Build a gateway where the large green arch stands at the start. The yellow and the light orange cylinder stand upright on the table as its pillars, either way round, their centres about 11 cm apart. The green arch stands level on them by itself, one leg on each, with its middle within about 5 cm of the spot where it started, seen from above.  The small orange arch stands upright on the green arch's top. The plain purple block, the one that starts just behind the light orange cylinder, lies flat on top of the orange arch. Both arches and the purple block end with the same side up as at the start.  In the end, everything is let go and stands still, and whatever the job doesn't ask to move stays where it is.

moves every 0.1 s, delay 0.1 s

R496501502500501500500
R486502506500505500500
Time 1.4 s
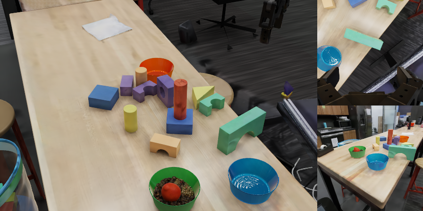C537 R565602451500600501551499586085

R470505513500512500500
R452510523500519500500
R432516534500527500500
R415524545500534500500
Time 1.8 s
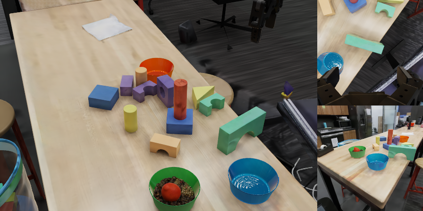C537 R559603454499600501558499582085

R401533556499541500500
R392544566499546500500
R415537554499537500500
R413546560499539500500
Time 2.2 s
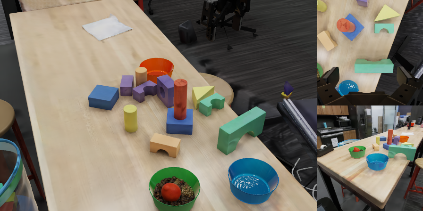C537 R534611468500600501583500556085

R411555567499541500500
R405567577500545500500
R425556563500536500500
R426564567500538500500
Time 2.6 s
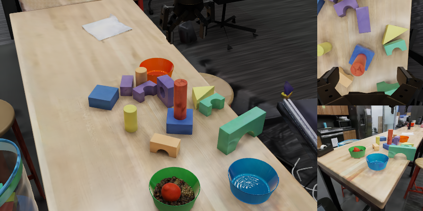C537 R515622481500600501595500530085

R431569570499538500500
R432577574499540500500
R437580574499540500500
R445577568499536499500
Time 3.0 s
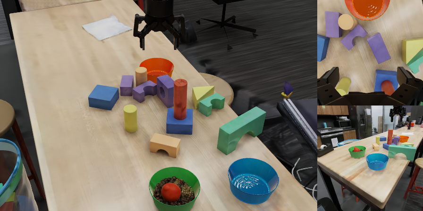C537 R498637497500600500600500499085

R457567558499531499500
R469552543500523499500
R481535528500515500500
R490521517500508500500
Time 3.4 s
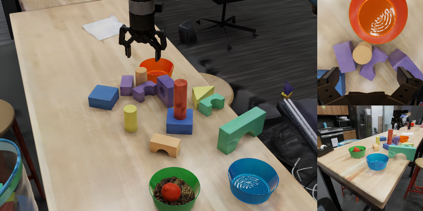C537 R487653511500600500596500473085

R495512509500504500500
R498507505
R499504503
R500503502
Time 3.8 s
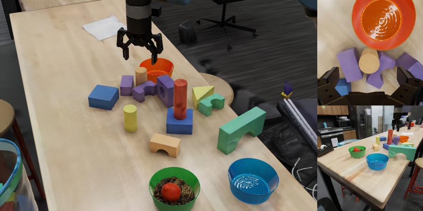C537 R485657514500600500595500468085

R500502501
hold
hold
hold
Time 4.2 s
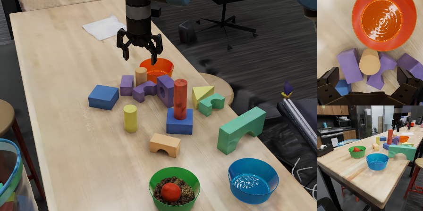C537 R485657514500600500595500467085

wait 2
R501504500500505500479
R502509499500510500479
R502513499500515500479
R503517499500518500490
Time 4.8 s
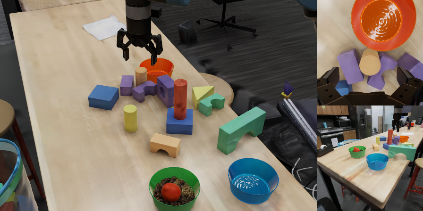C537 R485658515500600500593500463070

R502521499500515500494
R502523499500510500500
R502525499500506499500
R502527499
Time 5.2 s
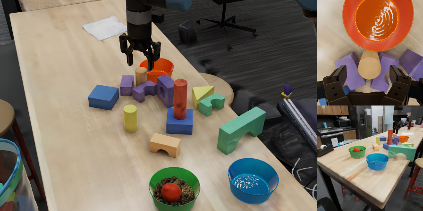C537 R485662514499600500588501453064

R502526499
R502521499
R501516499
R501511499
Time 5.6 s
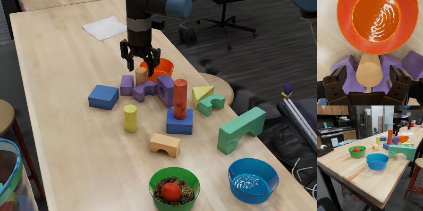C537 R485668515500600500587500451064

R501508499
R502506498
R502505498
R502504498499500500460
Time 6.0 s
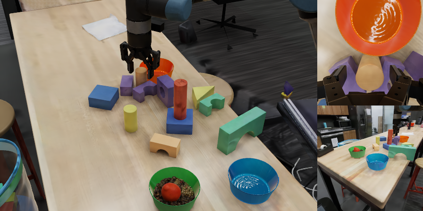C537 R485669515500600500587500451064

R502504498499500500460
R501503499500500500460
R501502499
R500501500500500500460
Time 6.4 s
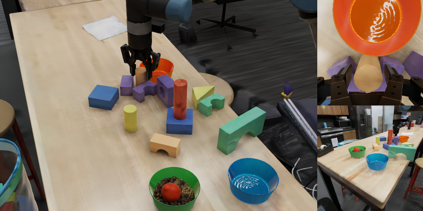C537 R485670514500600500587500451034

R500500500500500500466
R500499500500500500470
R500499500500500500470
R500499500500500500470
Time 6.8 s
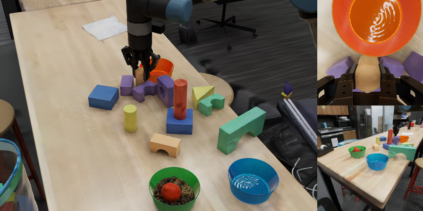C537 R485670514500600500587500451030

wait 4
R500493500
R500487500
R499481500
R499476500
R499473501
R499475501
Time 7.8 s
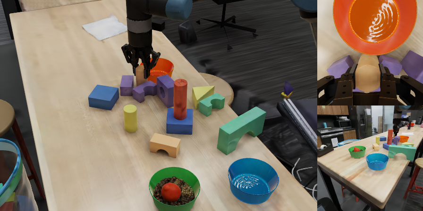C537 R486667514501600500587499451030

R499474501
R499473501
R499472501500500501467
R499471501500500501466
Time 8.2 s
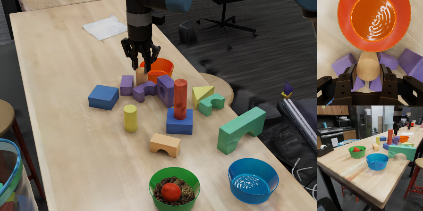C537 R486662514501600500587499451031

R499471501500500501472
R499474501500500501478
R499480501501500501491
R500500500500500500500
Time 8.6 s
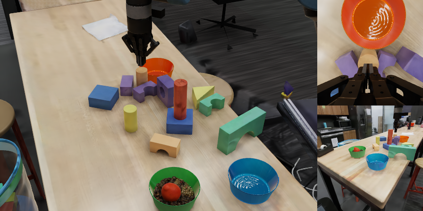C537 R486656514501600499587499451001

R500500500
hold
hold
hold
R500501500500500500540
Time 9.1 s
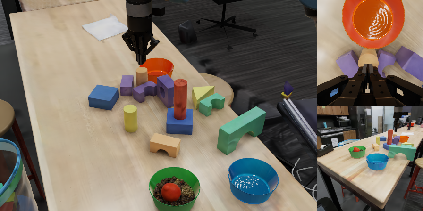C537 R486655514501600499587499451001

R500501500501500501540
R500507500501500501540
R500513500500500501540
R500517500500500501540
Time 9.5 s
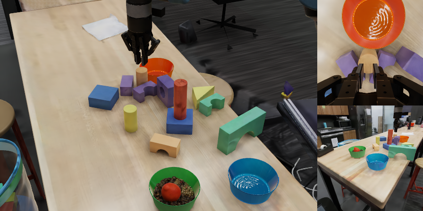C537 R486656514501600500587499451023

R500520500500500500533
R500518500500500500522
R501520501500500500522
R501521501500500500509
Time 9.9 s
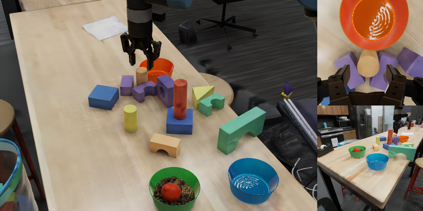C537 R486660514500600500587500451059

R501523501
R500524501
R500524501
R500519501
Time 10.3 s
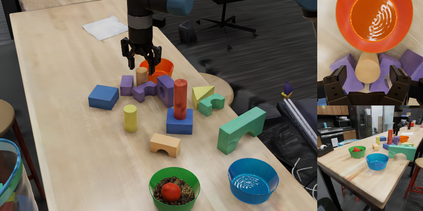C537 R486665514500600500587500451064

R500514501
R500510501
R500507501
R500504501
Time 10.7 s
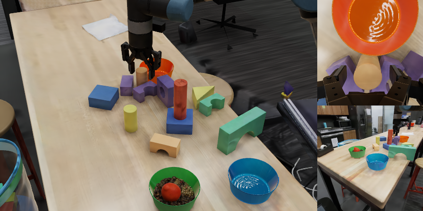C537 R486669514500600500587500451064

R500503501
R501502501500500500460
R501502500500500500460
R501501500500500500460
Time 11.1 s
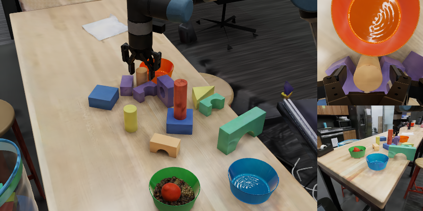C537 R486670514500600500587500451064

hold
R500500500500500500460
R500499500500500500466
R500499500500500500470
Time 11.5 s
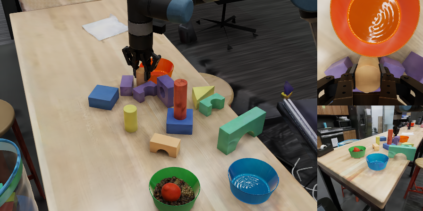C537 R486670514500600500587500451030

R500499500500500500470
R500499500500500500470
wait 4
R499493500
R499487500
R499481500
R499477501
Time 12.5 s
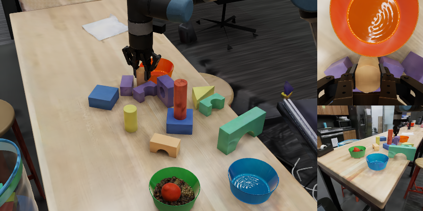C537 R486669514500600500587499451030

R499474501
R499475501
R499474500
R499474500
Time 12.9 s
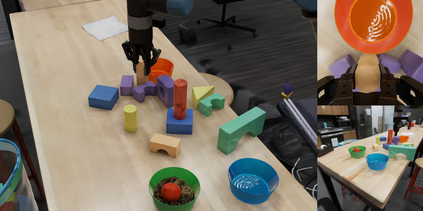C537 R486664514501600499587499451030

R499473500
R499472500
R499471500
R499474500
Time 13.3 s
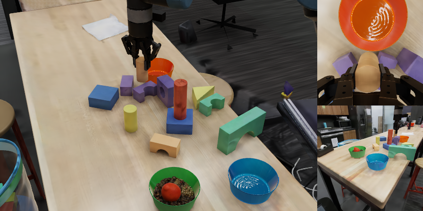C537 R486659514501600499587499451030

R499480500
R499486500
R499490500
R499493500
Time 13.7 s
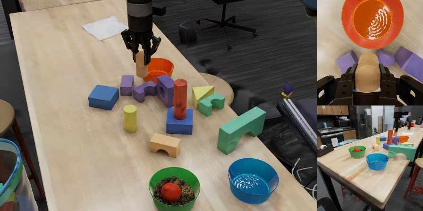C537 R486655514501600499587499451030

R499495500
R499497500
hold
hold
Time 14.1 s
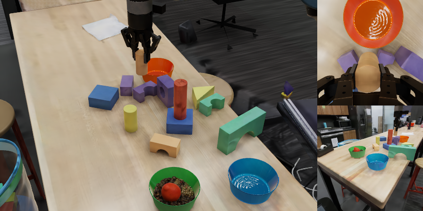C537 R486653514500600500587500451030

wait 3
R507494497500497500490
R527478490500490500490
R555457479500481500490
R584441468500472499490
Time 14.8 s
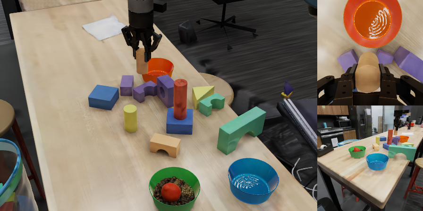C537 R488651513500600500589500454030

R604435460500466499490
R586450466500472499490
R584458466500474499490
R567471473500479499490
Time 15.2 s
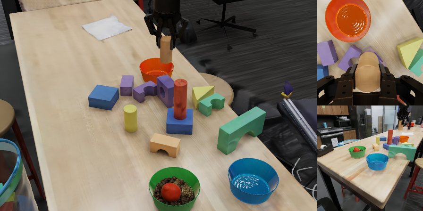C537 R508636505499600500597501476030

R548482480500486499490
R532490488500491499490
R518497493500495499490
R510500497
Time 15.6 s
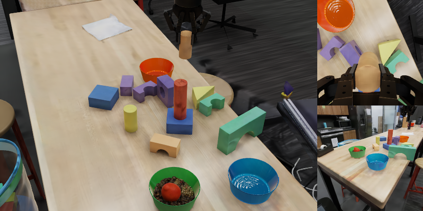C537 R521630500500600501600501490030

R506502499
R504502500
R503503500
R502502500
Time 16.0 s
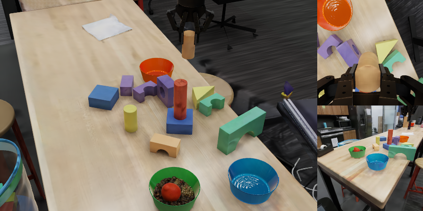C537 R522630499500600501600500491030

hold
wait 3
R501505490500497500490
R509521464500489500490
R522541430500477500490
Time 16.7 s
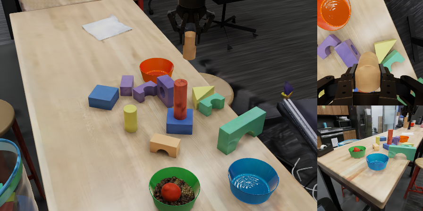C537 R523631499501600500600499492030

R540562399500466501490
R536554412500470501490
R549562403500466501490
R554562408500467500490
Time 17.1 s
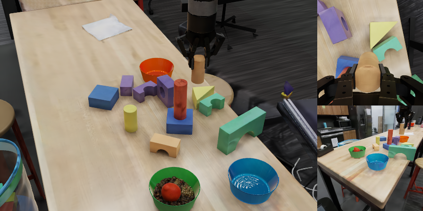C537 R529642480500600500599499513030

R551555421500471500490
R539540443500478500490
R525525464500486500490
R514513481500492500490
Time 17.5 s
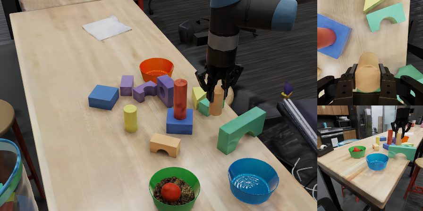C537 R541655461501600500593499536030

R506506490500496501490
R503502495
R501501497
R500500498
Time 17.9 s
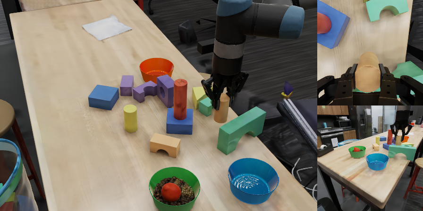C537 R544658458500600500591500541030

hold
hold
hold
hold
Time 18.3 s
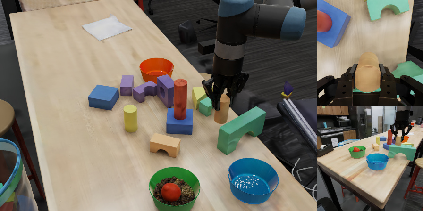C537 R544658458500600500591500541030

hold
R500506500
R500512500
R500518500
R500519500
R500521500
R500522500
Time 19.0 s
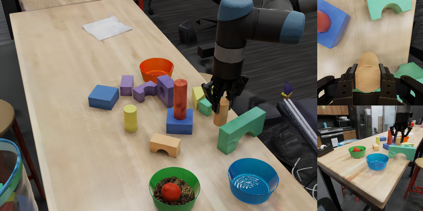C537 R543661458499600500591500541030

R500524500
R500522500
R501518500
R501515500
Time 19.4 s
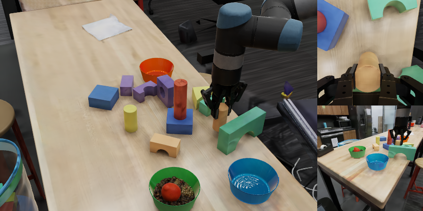C537 R543666458499600500591500541030

R501511500
R501509500
R501507500
R501505500
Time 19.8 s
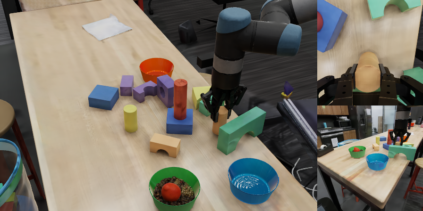C537 R543668458499600500591500541030

R501504500
R500503500
R500503500499500499514
R500502500499500499512
